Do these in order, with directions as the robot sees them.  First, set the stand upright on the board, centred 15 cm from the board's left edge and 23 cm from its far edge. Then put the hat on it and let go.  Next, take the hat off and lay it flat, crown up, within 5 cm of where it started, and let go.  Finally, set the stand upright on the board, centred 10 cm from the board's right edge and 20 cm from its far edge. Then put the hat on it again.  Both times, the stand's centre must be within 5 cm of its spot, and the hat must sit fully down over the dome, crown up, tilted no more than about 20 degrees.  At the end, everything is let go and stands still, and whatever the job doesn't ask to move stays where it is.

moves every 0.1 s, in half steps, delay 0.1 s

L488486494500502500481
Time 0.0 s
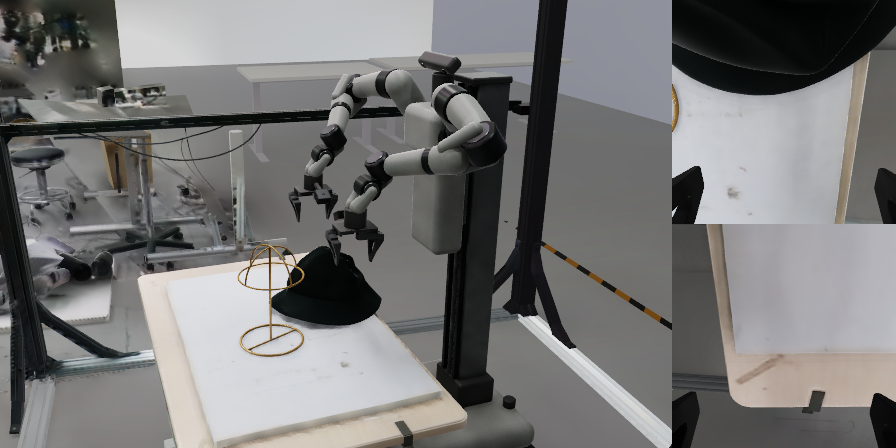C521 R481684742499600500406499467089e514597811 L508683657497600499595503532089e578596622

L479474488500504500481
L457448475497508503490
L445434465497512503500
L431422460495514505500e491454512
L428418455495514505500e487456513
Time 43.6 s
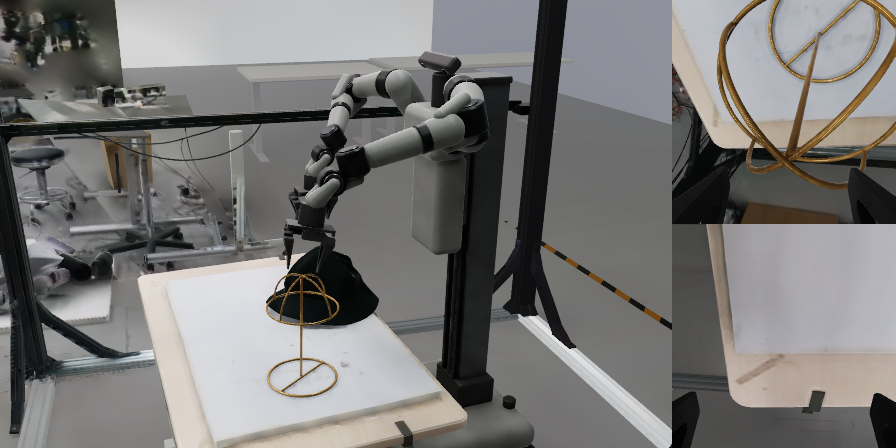C521 R481684742499600500406499467089e514597811 L479662589483597484597519512062e569584627

L490532494
L490524492
L495514495498498502460
L499508496500498502460
L500502498500498502460
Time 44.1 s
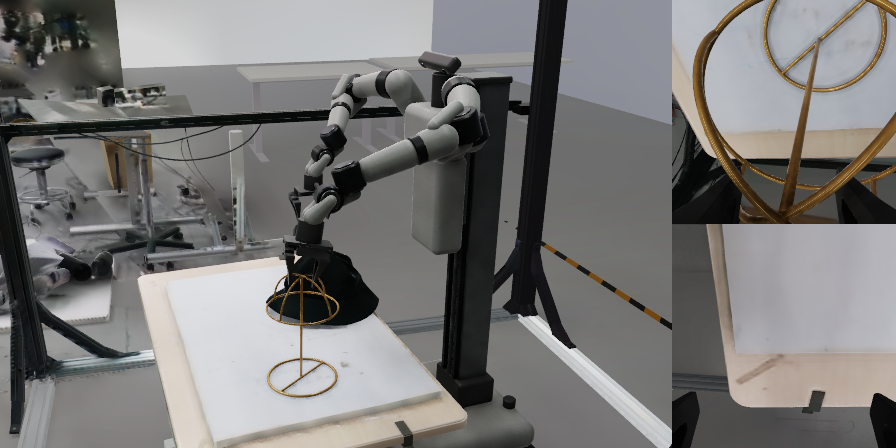C521 R481684742499600500406499467089e514597811 L477667588483597484597519513035e566588626

L500502500500500502466
L500502498500500502466
L500502498500498502466
L500482500
L500464500
L498452502
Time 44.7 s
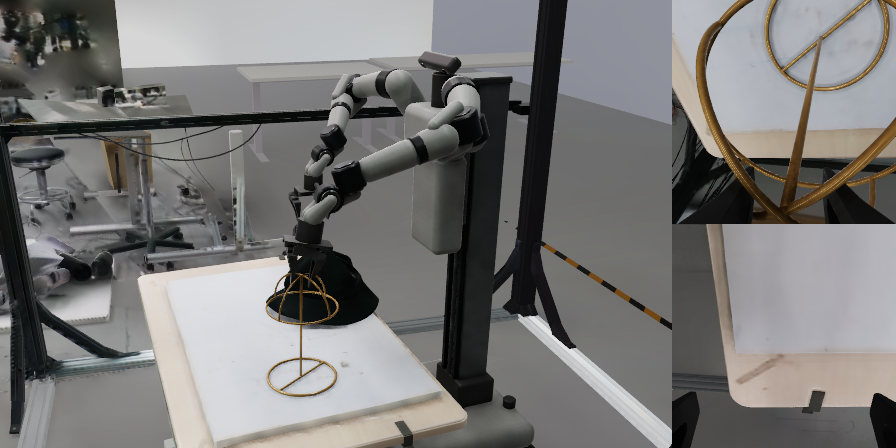C521 R481684742499600500406499467089e514597811 L477667588483597484597519513035e566588626

L496442499
L497456495
L494474499
L495486503
L495488503
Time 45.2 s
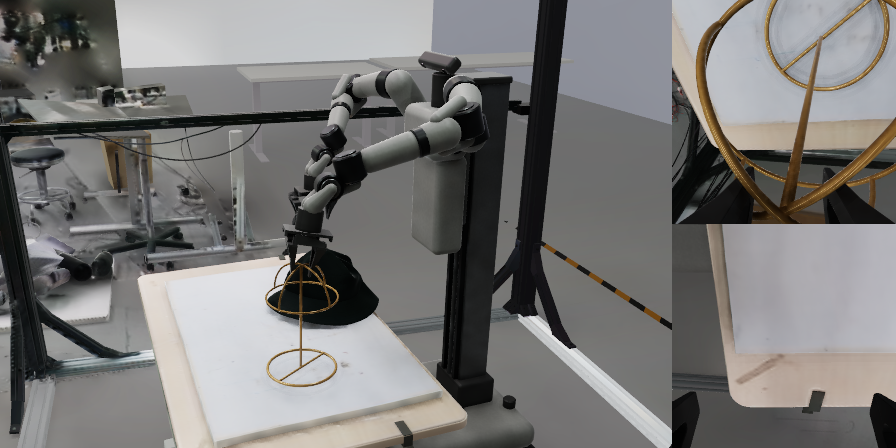C521 R481684742499600500406499467089e514597811 L477661588483597484597519513035e567585627

L497486503
L497486503
L494488501
L496490499
L500496498
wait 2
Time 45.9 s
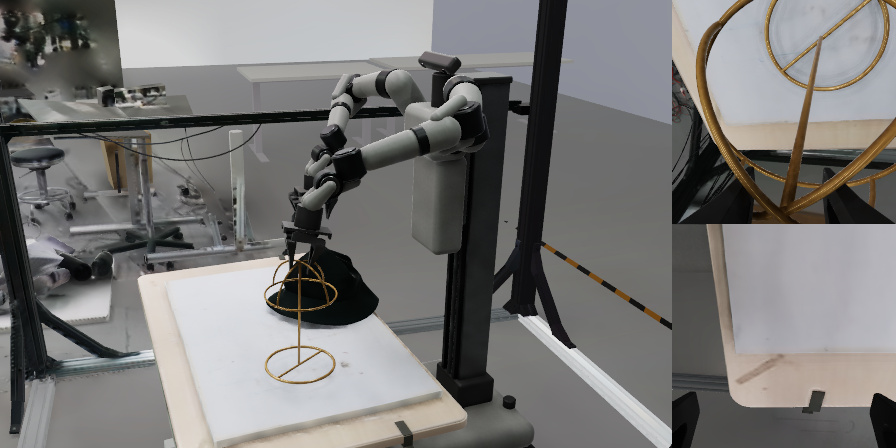C521 R481684742499600500406499467089e514597811 L477659589482597484597520513035e567585627

L491492514500502500490
L480486529500504500490
L467478551500508500490
L462476558498508500490
L461480560500510500490
L462482560500508498490
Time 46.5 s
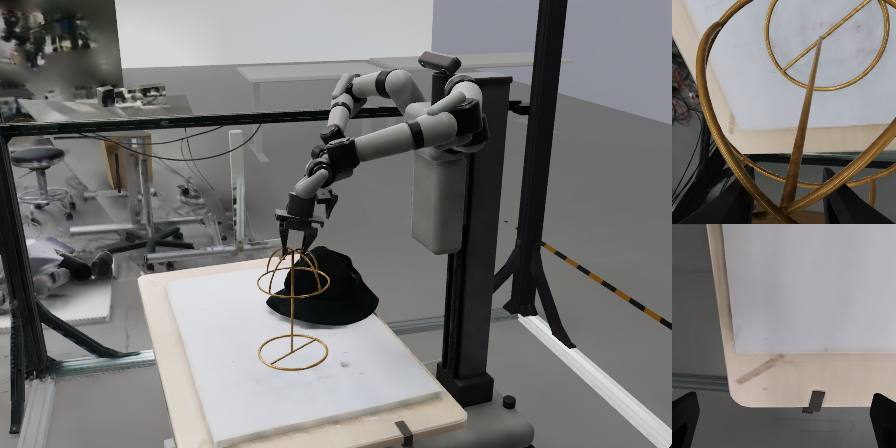C521 R481684742499600500406499467089e514597811 L470654598481597484598521507035e565583628

L464484558500506498490
L459478565500508500490
L473486543500506500490
L472488547500508500490
L467488555500508500490
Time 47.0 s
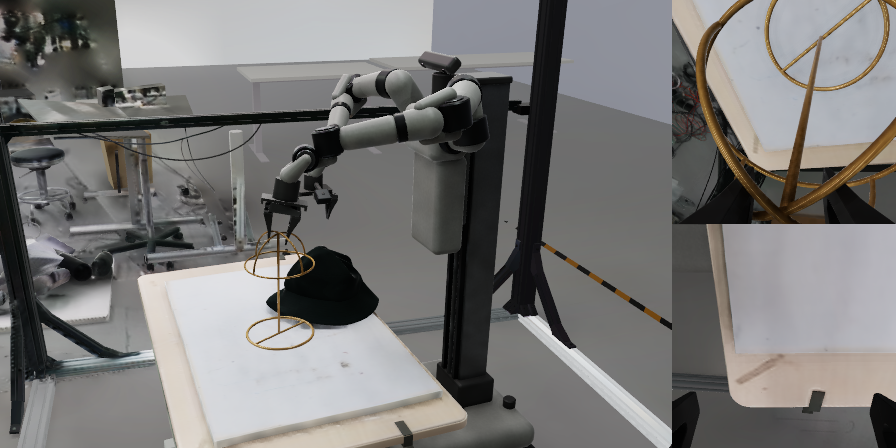C521 R481684742499600500406499467089e514597811 L463650611481597486598519502035e560582631

L461482564500508502490
L470486548500506502490
L471490554500508500490
L468494559500506500490
L462492568498508500490
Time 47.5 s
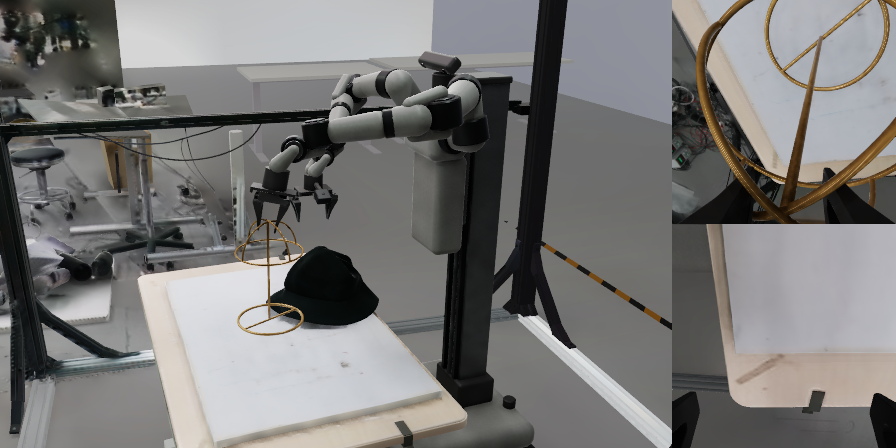C521 R481684742499600500406499467089e514597811 L456647623481597487598519497035e555581633

L472492547498506502490
L473496553500508502490
L470498558500508500490
L466498565500508500490
L472498547498506502490
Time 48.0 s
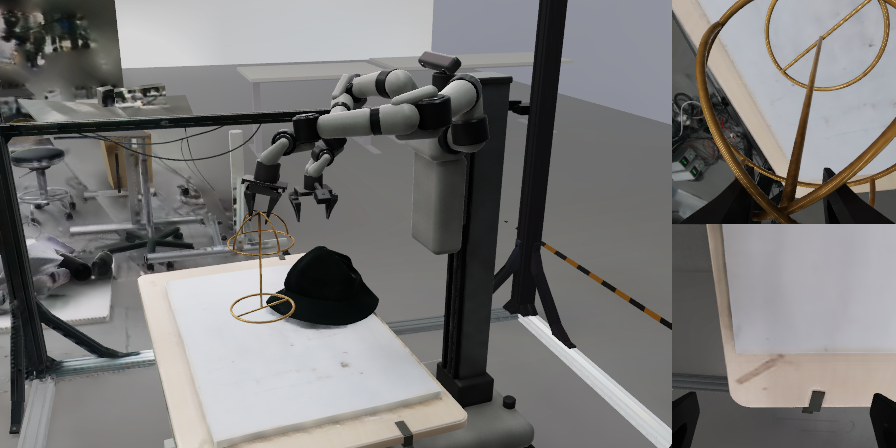C521 R481684742499600500406499467089e514597811 L449647637480597489598519491035e550582636

L474500549498506502490
L473504553498506500490
L467506563498508500490e467518516
L475504551500506500490e474518510
L479512552500506500490
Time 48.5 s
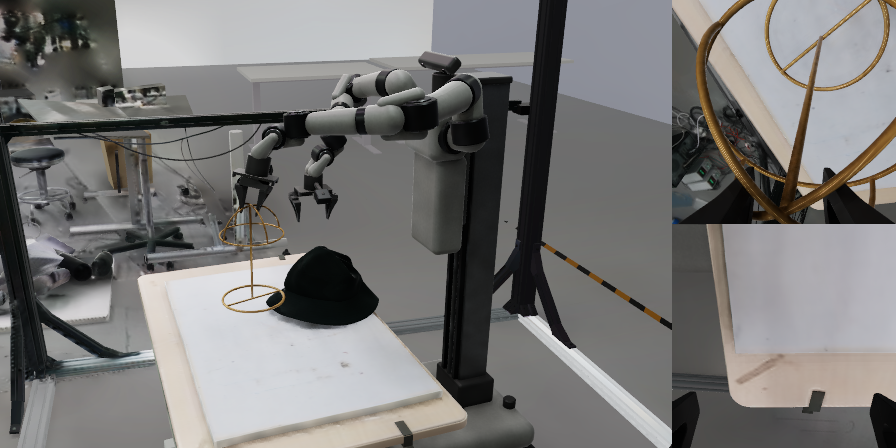C521 R481684742499600500406499467089e514597811 L442646651478597490597520484035e543584640

L479520560500508498490
L474518565500508500490
L481512552500506500490
L481510550500506500490
L476512555498506500490
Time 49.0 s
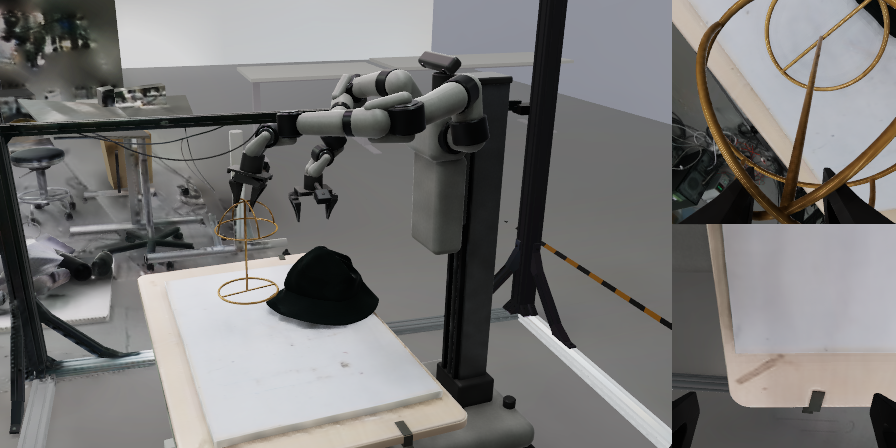C521 R481684742499600500406499467089e514597811 L438649665478597492595520477035e536587645

L473514562498506500490
L484512547
L484512555502506500490
L479512558500506500490
L476516563498506500490
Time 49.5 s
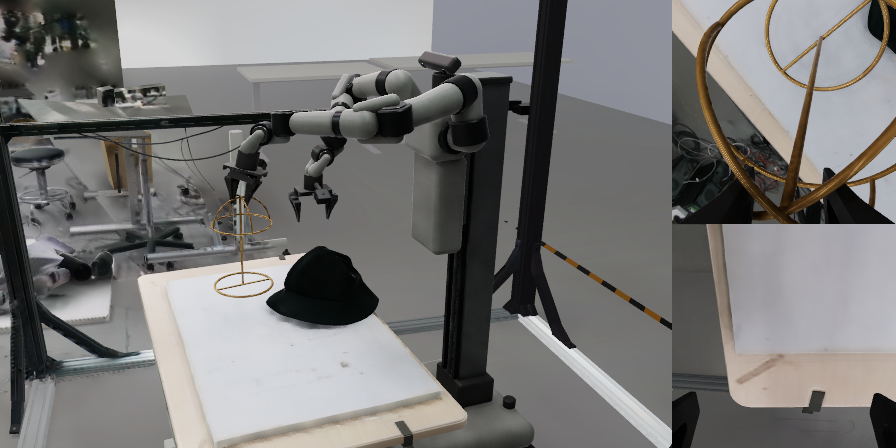C521 R481684742499600500406499467089e514597811 L433650677477597492594520473035e530589651

L486514548
L488512556502506500490
L483514561500506500490
L480518566500506500490
L489516550
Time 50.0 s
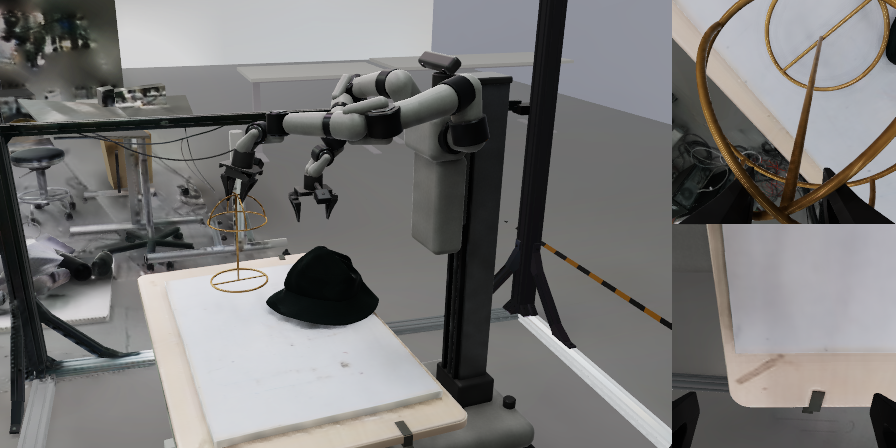C521 R481684742499600500406499467089e514597811 L429653689477597493593520469035e525591658

L489512558500506500490
L485514559498506500490
L483518568500506500490
L492514555502506500490
L493518551500508500490
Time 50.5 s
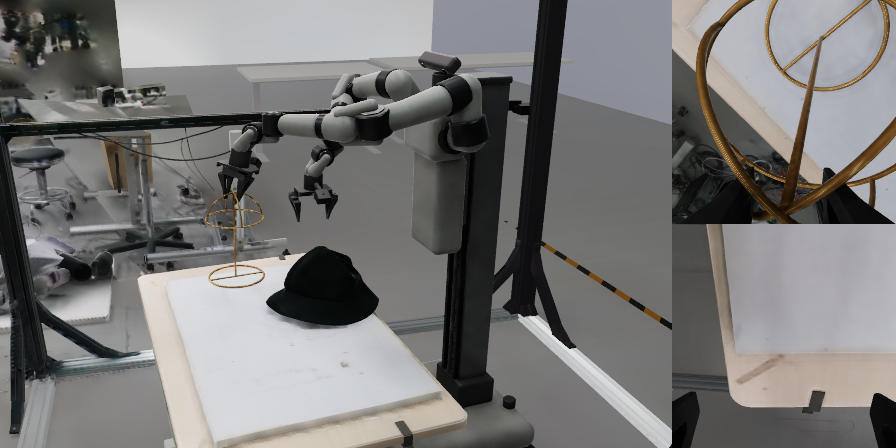C521 R481684742499600500406499467089e514597811 L426655705477597495591520463035e520595668

L491526543500508500490
L490528535
L494530528
L495530522
L496528519
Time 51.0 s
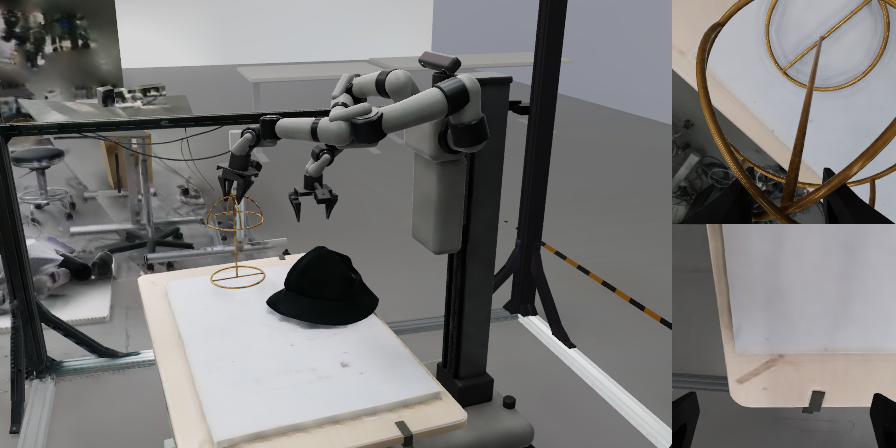C521 R481684742499600500406499467089e514597811 L425661712478597495590519461035e518598674

L496524511
L497522507
L497520503
L498520502
L498520502
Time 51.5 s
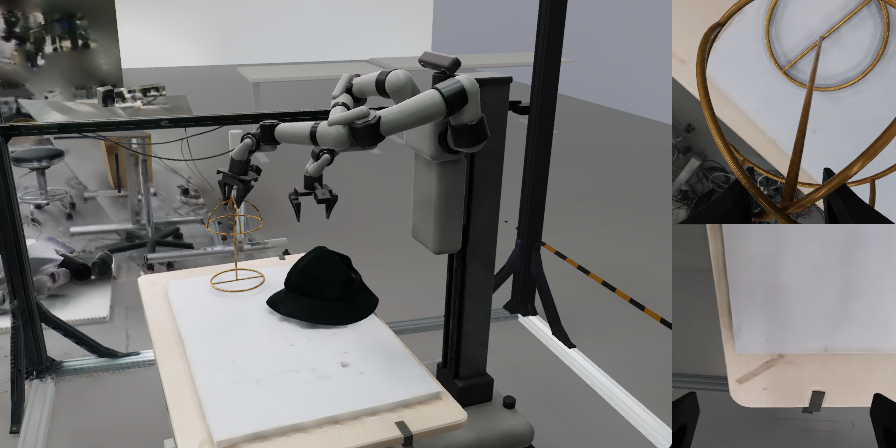C521 R481684742499600500406499467089e514597811 L424664713478597496590519461035e517600675

L499520504
L499520504
L499516504498502502528
L498510502498502502528
L498508502498502502525
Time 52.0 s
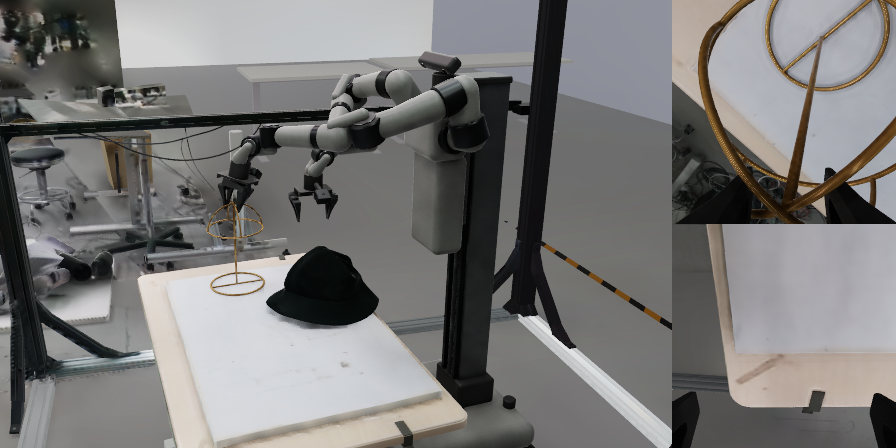C521 R481684742499600500406499467089e514597811 L424666713477597496590520461055e517601676

L500508502498502500507
L500508502
L500508502
L502508500
L502506498
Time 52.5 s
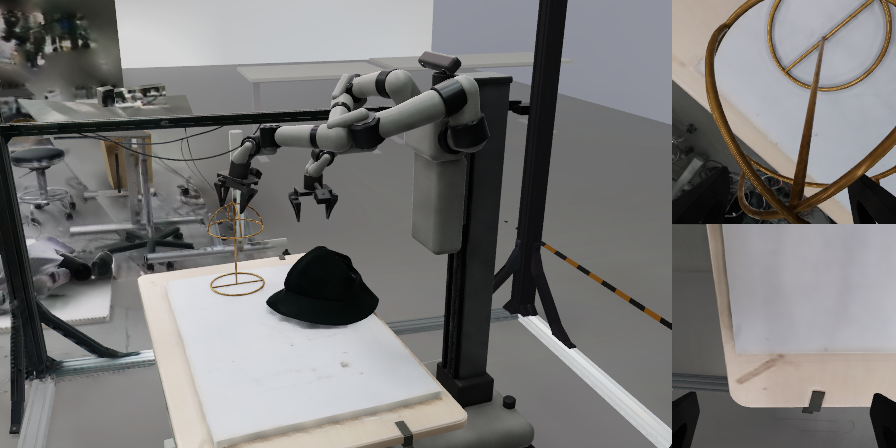C521 R481684742499600500406499467089e514597811 L424666713477597495590520460061e517601676

L500504498
hold
hold
hold
hold
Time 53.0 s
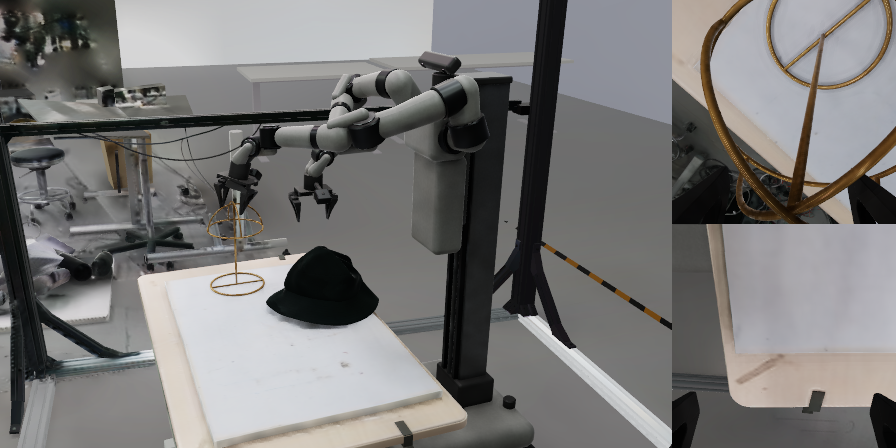C521 R481684742499600500406499467089e514597811 L424667713477597495590520460061e517600675

L507482503
L511462504
L520440499
L525430482
Re498480490 L523438474498494498500
Re499476488 L529464454498488498500
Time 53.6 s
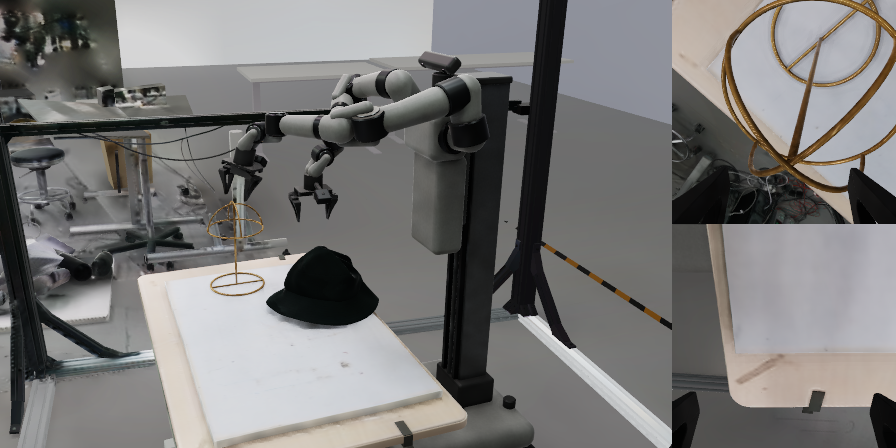C521 R482684742499600500406499467089e514596811 L428654713475597496589521460061e520595670

R494496499 L540486442500484498500
R493496497 L543496427500482498500
L524496443500486500500
L521496450500488500500
Re499480488 L532500443500486500500
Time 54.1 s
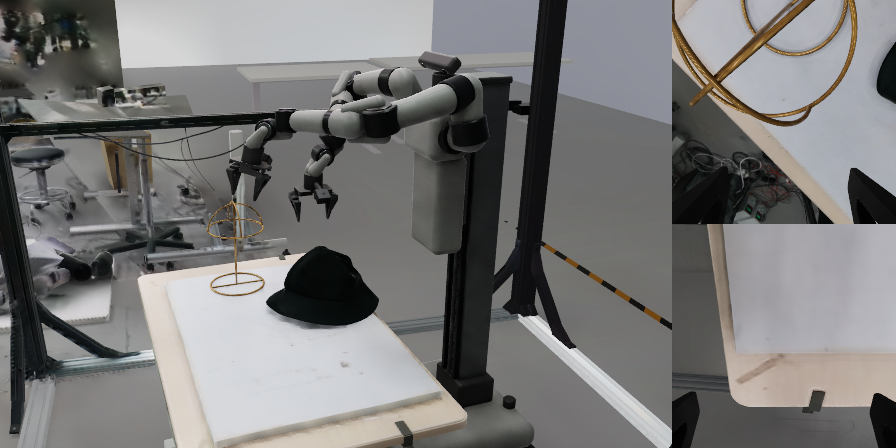C521 R480683742498600500406498467089e513594810 L435653699477597492594520471061e526591658

Re499478488 L541504439500486500500
R498496498 L525500447500488500500
R495496497 L524500443500488500500
L532500443500486500500
L539502440500486500500
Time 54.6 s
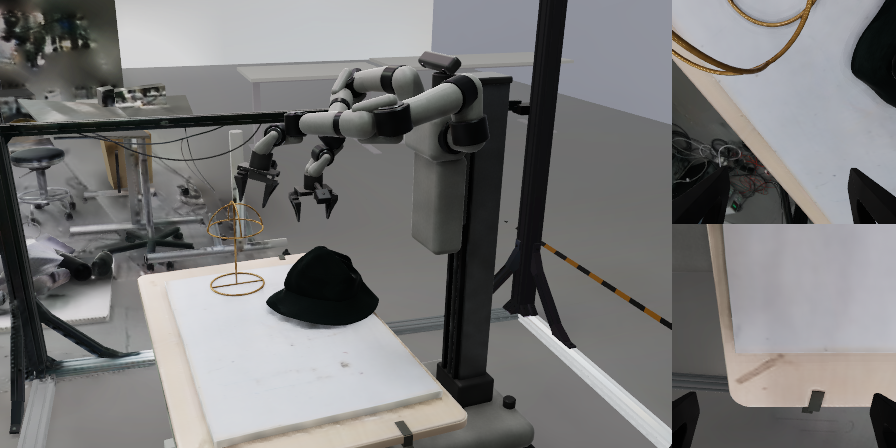C521 R481684742498600500406498467089e513591808 L444654688478597491596520479061e532588650

L524500451500488500500
R502502502e500484490 L525500447500488500500
R502502502e500482490 L534502443500486500500
R496498499 L541504439500484500500
R498498498 L527502447500486500500
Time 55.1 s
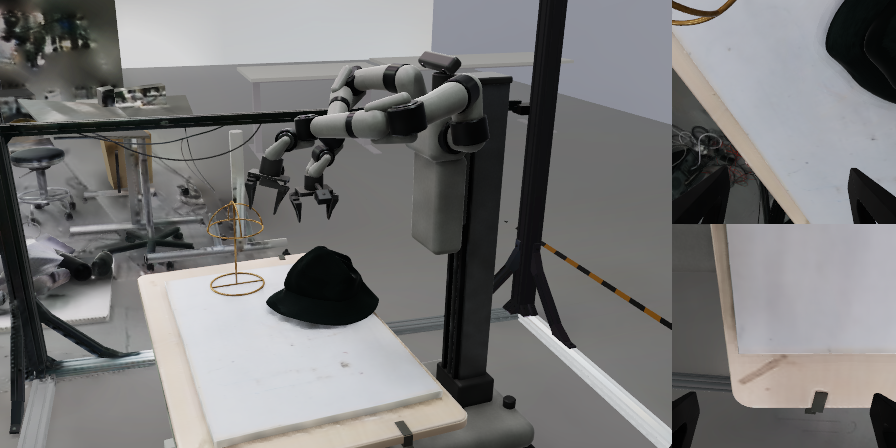C521 R481684742499600500406499467089e513590807 L450656676479597489597520488061e539586643

R502496489500500500481 L527500449500488500500
R504492481498498500481 L533500445500486500500
R504490474498498502490 L541504439500484500500
R500492484 L527500449500486500500
R506486466496496501500e487486478 L528500451500488500500
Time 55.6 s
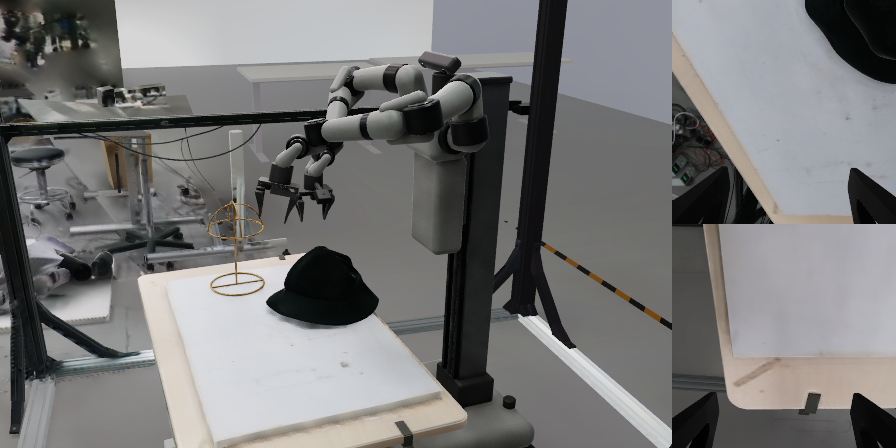C521 R481683739498600500406498466069e511590805 L458657660480597486598520501061e548584637

R508478453497496503500e483484471 L533502447500486500500
R506476447497496505500 L541504439500484500500
R505486466 L529502448500486500500
R506484462498496502500 L528500453500488500500e531502483
R511478448497496503500 L533502447502488500500
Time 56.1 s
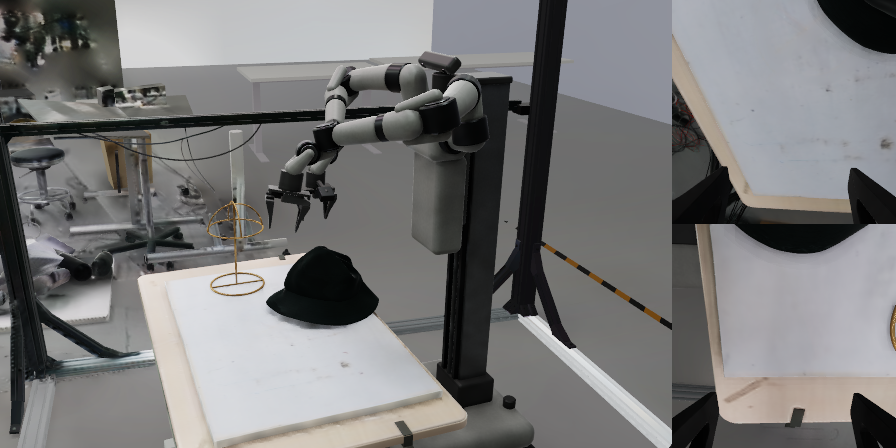C521 R482679729495600497407495465069e507589800 L465657648482597483597520510061e556583632

R513472431495492503500 L539506440502486500500
R512482454497494503500e482488467 L527502449500486500500
R513484458498496502500e483488463 L527502457500488500500
R505478452499496504500 L532504454502488500500
R506476439499494504500 L542508441502486498500
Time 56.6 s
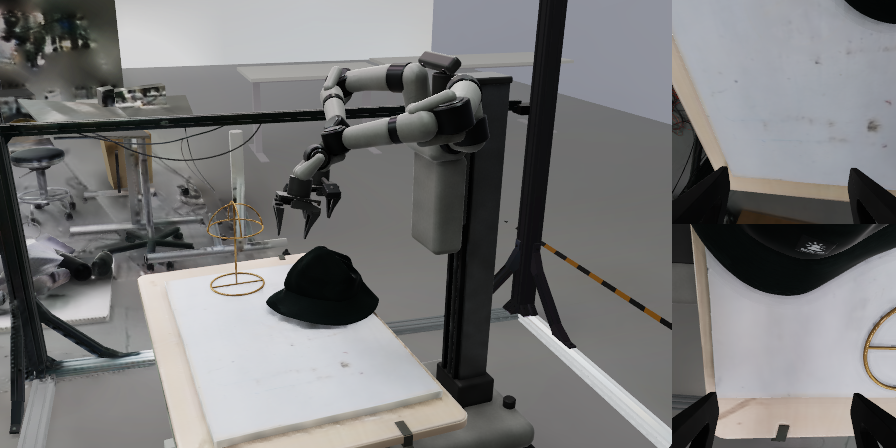C521 R484673716493600493408491461069e502590793 L471658637482597482596521518061e563583630

R504482456 L533508449502488498500
R505484460498498502500 L529508456502488500500
R506480454498498502500 L535506445502486500500
R506474437497496505500 L541508435502484498500
R509486459 L531506448500486498500
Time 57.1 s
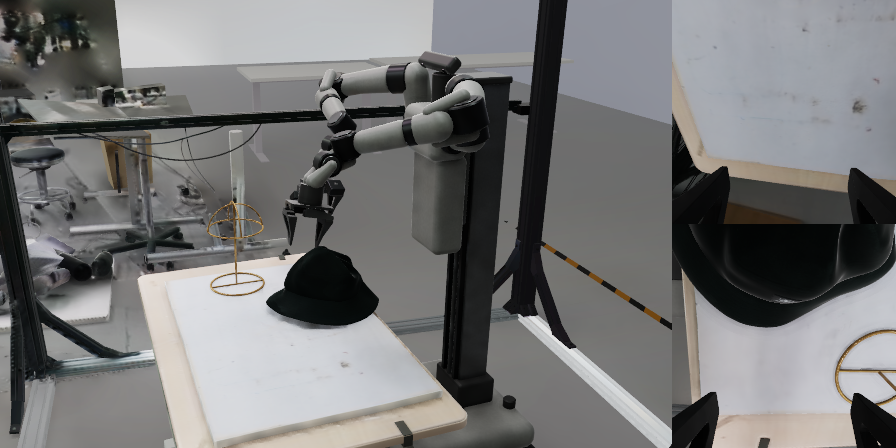C521 R486667701490599489410487458069e497591783 L480659622485597480593520530061e571582628

R507486459498496502500e493482461 L530506452500488500500
R506482454498496502500e494478454 L535508447502486500500
R507476441497494507500 L539508440502484500500
R511484457499496504500 L533504445500486500500
R505488468500498502500 L524502462500490500500
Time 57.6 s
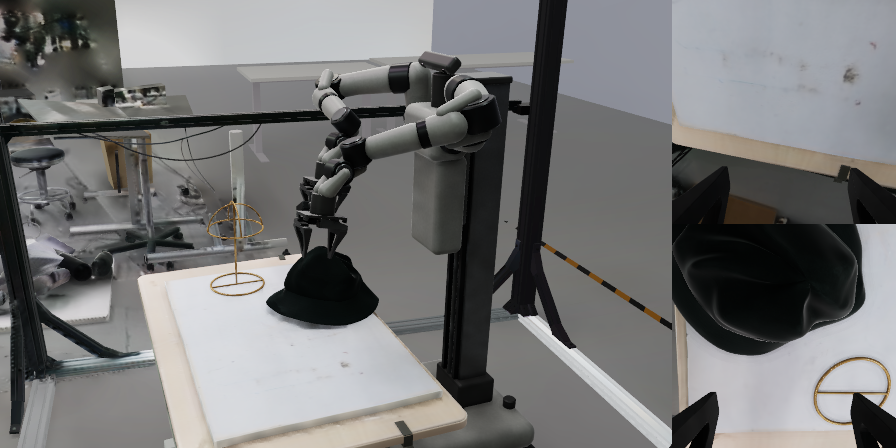C521 R488662689488598485412483455069e494590773 L487661609488597478590520540061e576581627

R502488473500498502500 L519502467502492500500
R502488473 L518504471502492500500
R505490478500498502500e504476474 L517502476500492500500
R503494485e507474478 L513498475500492502500
R501494487 L510500481
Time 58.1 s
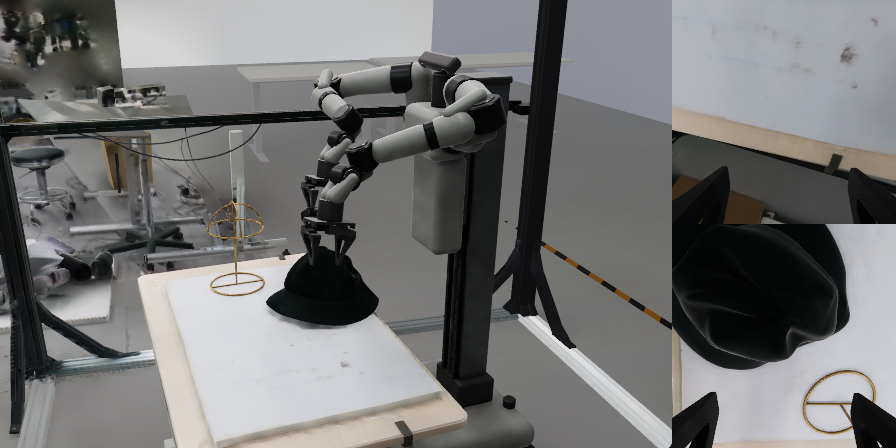C521 R488659682487598484413481455069e494589767 L491662604489597478588520544061e579581627

R503502493502498502500 L509500484
R503500493 L505496487500496500500
R499500496 L505496487
R501500494 L506496488
R501500494e507478486 L507496486502496500500
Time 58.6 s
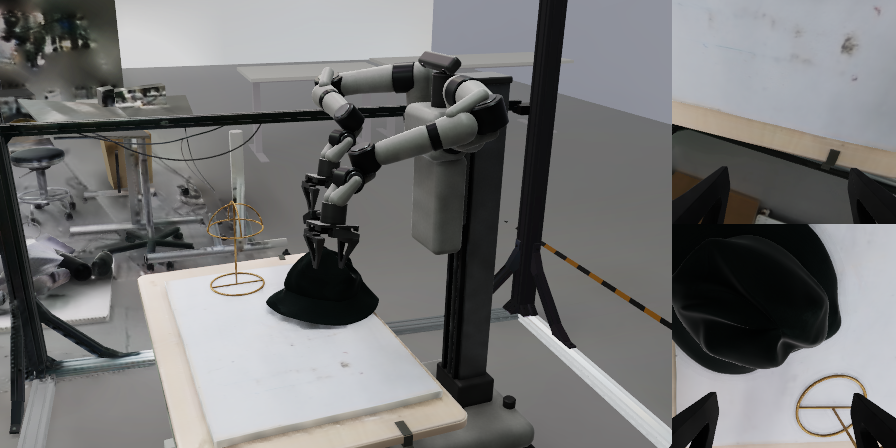C521 R489658680487598483414480454069e494587765 L492662601489597478587520545061e580581626

R501500496502498502500e510474490 L506496488
L503496493
R501504506
R499506506
R499506506
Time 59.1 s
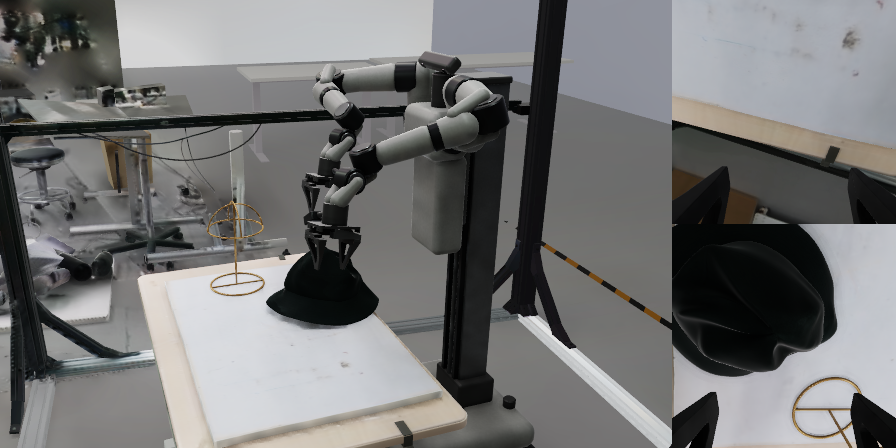C521 R489657679487598483414480453069e495585763 L493662599490597478587520546061e580581626

R498504502
hold
hold
hold
hold
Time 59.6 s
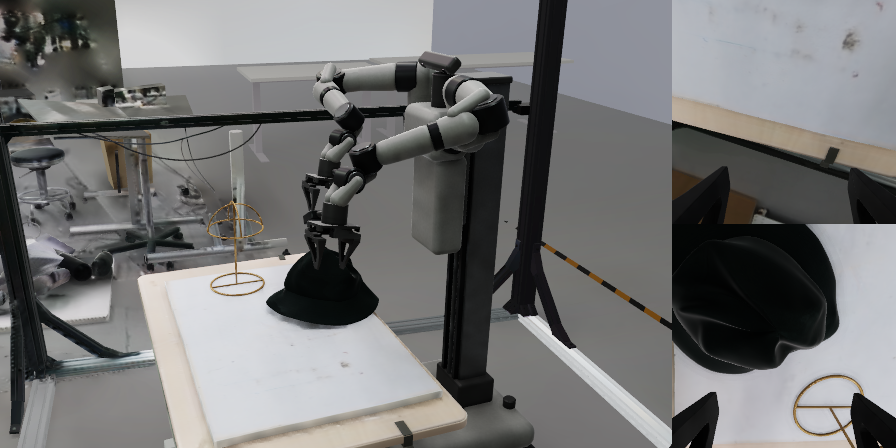C521 R489658679486598484414480453069e495585763 L493662599490597478586520547061e580581626

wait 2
R500516500
R498534498
R498558498
R497572497
R497556497
R496556493
